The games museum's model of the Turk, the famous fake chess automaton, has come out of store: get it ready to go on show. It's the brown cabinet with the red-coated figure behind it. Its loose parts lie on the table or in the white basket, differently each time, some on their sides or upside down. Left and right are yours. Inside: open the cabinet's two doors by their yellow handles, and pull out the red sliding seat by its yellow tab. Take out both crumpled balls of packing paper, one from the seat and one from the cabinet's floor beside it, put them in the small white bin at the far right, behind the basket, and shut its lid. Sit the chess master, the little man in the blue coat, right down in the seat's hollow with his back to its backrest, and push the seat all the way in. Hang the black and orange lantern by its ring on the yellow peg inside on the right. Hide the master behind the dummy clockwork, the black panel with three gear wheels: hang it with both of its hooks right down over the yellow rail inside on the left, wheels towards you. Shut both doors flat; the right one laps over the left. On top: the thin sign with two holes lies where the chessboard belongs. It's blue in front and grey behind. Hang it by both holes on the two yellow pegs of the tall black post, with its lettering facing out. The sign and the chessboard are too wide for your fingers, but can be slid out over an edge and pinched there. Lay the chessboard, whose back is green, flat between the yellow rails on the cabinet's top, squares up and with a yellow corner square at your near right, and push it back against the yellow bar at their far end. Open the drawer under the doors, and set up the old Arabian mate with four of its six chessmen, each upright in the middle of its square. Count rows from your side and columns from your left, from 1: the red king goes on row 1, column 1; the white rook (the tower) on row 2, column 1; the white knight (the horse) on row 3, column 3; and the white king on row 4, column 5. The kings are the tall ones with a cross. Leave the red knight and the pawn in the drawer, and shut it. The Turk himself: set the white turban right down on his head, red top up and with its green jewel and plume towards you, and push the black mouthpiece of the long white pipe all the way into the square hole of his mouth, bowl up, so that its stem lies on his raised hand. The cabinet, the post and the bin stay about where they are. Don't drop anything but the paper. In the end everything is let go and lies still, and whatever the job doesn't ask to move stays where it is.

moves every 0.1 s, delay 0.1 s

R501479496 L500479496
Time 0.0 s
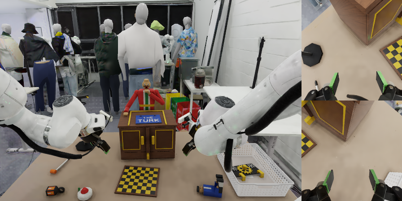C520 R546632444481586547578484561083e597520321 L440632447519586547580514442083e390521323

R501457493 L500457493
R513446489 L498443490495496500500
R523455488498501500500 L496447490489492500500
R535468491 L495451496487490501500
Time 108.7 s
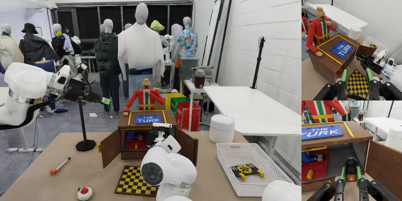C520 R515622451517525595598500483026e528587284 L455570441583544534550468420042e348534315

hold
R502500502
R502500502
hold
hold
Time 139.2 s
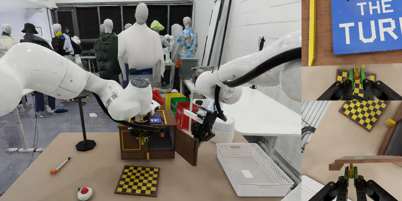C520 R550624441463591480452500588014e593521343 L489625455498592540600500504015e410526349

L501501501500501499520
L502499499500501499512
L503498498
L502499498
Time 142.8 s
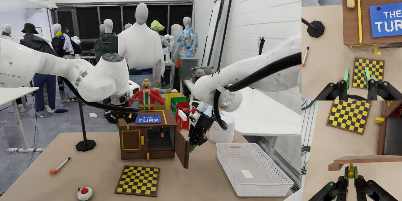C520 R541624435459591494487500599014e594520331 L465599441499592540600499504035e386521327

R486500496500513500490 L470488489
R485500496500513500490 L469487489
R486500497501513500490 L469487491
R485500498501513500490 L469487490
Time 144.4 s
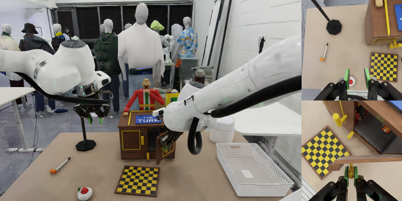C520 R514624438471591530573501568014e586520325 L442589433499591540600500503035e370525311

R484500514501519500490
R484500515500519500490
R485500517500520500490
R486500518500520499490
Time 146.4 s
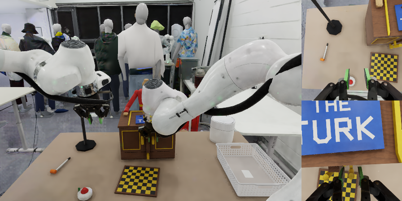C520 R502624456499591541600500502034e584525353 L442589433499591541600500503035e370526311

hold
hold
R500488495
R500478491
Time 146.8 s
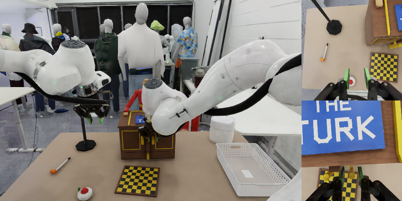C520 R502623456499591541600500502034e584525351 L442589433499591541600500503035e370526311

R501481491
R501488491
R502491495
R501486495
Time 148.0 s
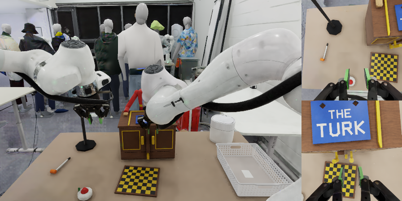C520 R502609449499591542600500502034e582522339 L442589433499591541600500503035e370526311

R500500499
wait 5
R493486515499500502500
R485473530498500503500
R486470545497500504521
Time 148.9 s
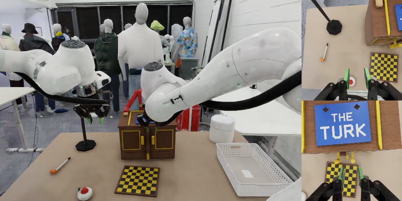C520 R499603454497591541600503502034e583523344 L442589433499591541600500503035e370526311

R492478549498500504521
R497484549500499502529
R499484548501499500520
R497485549502499498512
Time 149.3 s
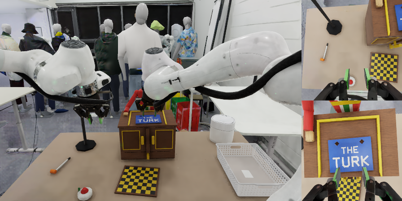C520 R497595475493592540600507502063e584529362 L442589433499591541600500503035e370526311

R497484551502497496500
R495497538502497495500
R494510527501498497500
R495514516502499498500
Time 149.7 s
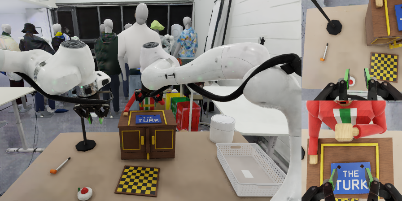C520 R496594490496591541600501506066e581538375 L442589433499591541600500503035e370526311

R497508514
R499502508
R499501503
hold
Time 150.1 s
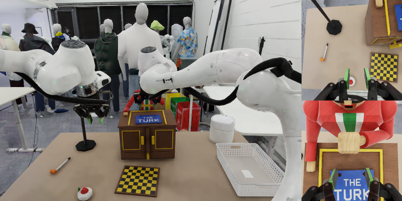C520 R495596494496591542600501507066e580541378 L442589433499591541600500503035e370526311

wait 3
R500514505
R500527510500500499500
R499529510
R498520506
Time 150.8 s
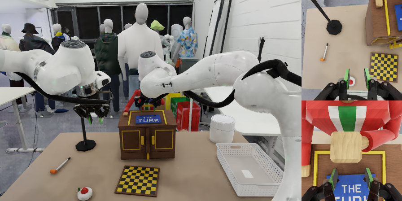C520 R495603496498591542600500506066e579543380 L442589433499591541600500503035e370526311

R499507500
R500505499
R501503497
R501501493
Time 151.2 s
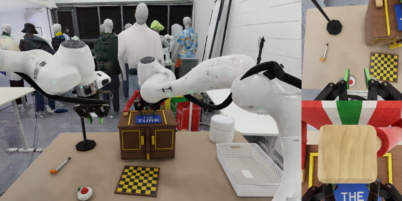C520 R495607497498590543600500506066e579544381 L442589433499591541600500503035e370526311

R502501488
R501501486
R502502486
R501502486500501501500
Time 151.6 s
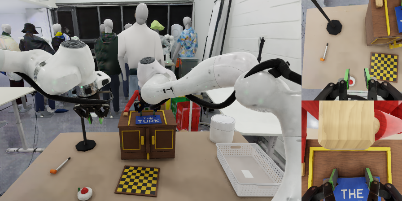C520 R495607492498590543600499506066e580541378 L442589433499591541600500503035e370526311

R501501486
R501501485
R502501485499501500500
R502501486
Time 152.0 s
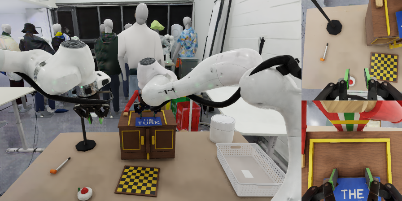C520 R496607488498590543600500505066e581538375 L442589433499591541600500503035e370526311

R501501487
R501501487
R501501488500501500500
R501501488
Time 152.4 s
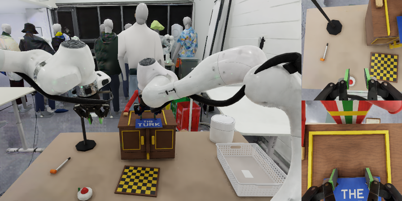C520 R496607483499590543600499504066e582535372 L442589433499591541600500503035e370526311

R501501492
R501501497
R501492497
R500482494
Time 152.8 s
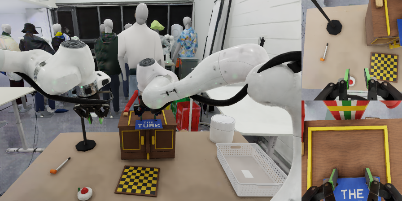C520 R496607481499590543600499503066e582533369 L442589433499591541600500503035e370526311

R502474477
R503474462
R504477453
R504477455
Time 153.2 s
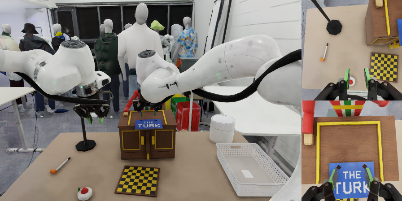C520 R496597470499590543600499503066e583528360 L442589433499591541600500503035e370526311

R503488476
R503498493
R501506504
R500502503
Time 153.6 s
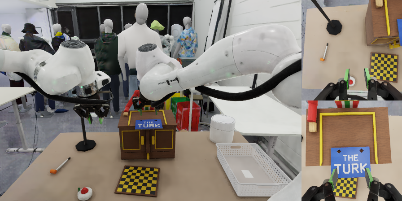C520 R498593462499590543600499503066e583524349 L442589433499591541600500503035e370526311

R499499499
hold
hold
hold
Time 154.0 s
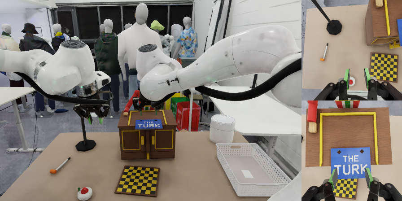C520 R497592462499590543600499503066e583524350 L442589433499591541600500503035e369526310

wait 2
L479494503505503499500
L458488506511506499500
L451487504512507498500
L462491502509506499500
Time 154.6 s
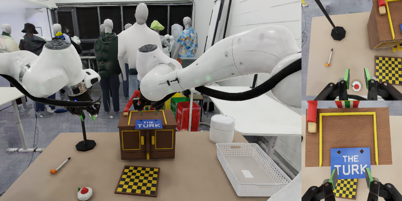C520 R497592462499590543600499503066e583524349 L431585435502587549600499498035e364529305

R494498497508496493500 L478495505506504500500
R489496493516492486500 L483496505505503500500
R486498488520491483492 L492498501503502500500
R492499490519491483492 L497500500
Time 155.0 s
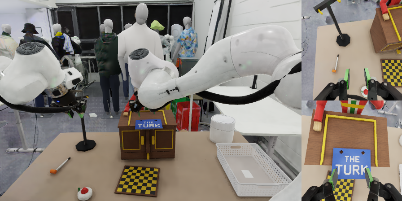C520 R494591459506583556598485511065e582524347 L421583436506582557600499492035e357535297

R497501494518489482478
R498503492518488482484
R500503490518488482475
R501503490518487481485
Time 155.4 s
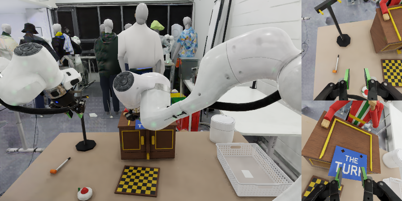C520 R492592455515562577587455520043e580523342 L421583436506582557600499492035e357536296

R501504489518487482489
R502503489518487482500
R504502484518487483500
R505501481519488484500
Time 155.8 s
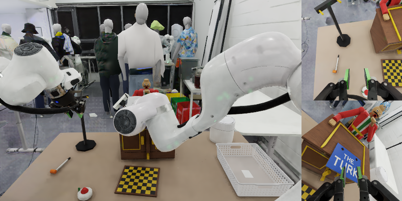C520 R493594449510533594563425520029e580522333 L421583436506582557600499492035e357536296

R508500474520489485500
R509500469521489486500
R507505481516492488500
R505513496510494489500
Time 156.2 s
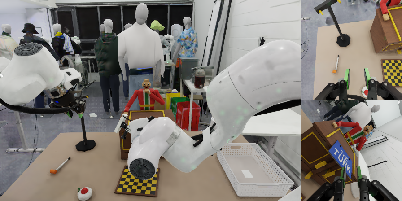C520 R496595439501508600544411507029e580522325 L421583436506582557600499492035e357536296

R500513507505497492500
R499509506504497495500
R497501499503498498500
R498499499
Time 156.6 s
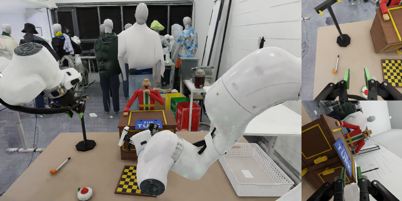C520 R498600440496500600533406502029e579522329 L421583436506582557600499492035e357536296

R498498501
R498498501
R498498500
R498498500
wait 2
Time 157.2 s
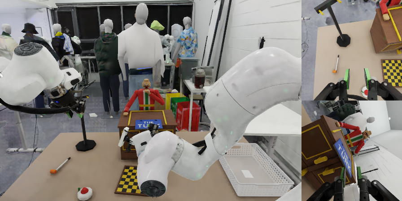C520 R497599440496500600533406501029e579522330 L421583436506582557600499492035e357536296

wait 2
R500506506500500493500
R500513512501500486500
R500517517500501483500
R499515517500500483500
R498507520501500485500
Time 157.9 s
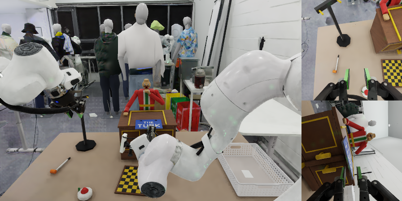C520 R497605445496501600511401501029e579523341 L421583436506582557600499492035e357536296

R499505524501500487500
R499503527500500493500
R498501525
R499499518
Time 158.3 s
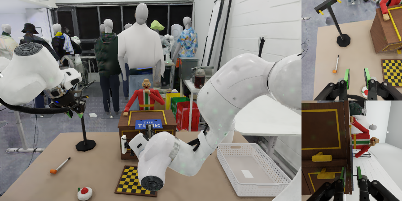C520 R497607454497500600500400500029e579525350 L421583436506582557600499492035e357536296

R498501512
R499500506
R500500502
R500500500500500499471
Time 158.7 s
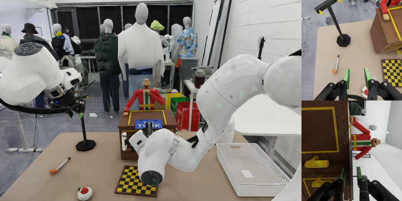C520 R497607458496500600500400500029e579526354 L421583436506582557600499492035e357536296

R500500500500500499471
R500500500500500500474
R500500500500500500483
R500500500500500500493
